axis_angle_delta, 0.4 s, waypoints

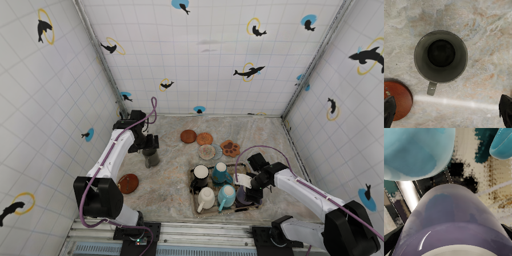R 177 -196 61, 4 23 -97, 98 -22 -1, 85. L 328 295 191, 30 -1 -95, 19 -98 7, 96. Camera -124 46 864, 66 3 -75, 4 -100 -1

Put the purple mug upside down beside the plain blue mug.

right position: -0.1 -0.5 -0.4; rotation: -0.93 0.18 -0.32 2.6; gripper: 4.3
left position: -1.1 0.8 -1.0; rotation: 0.65 0.76 0.00 5.4
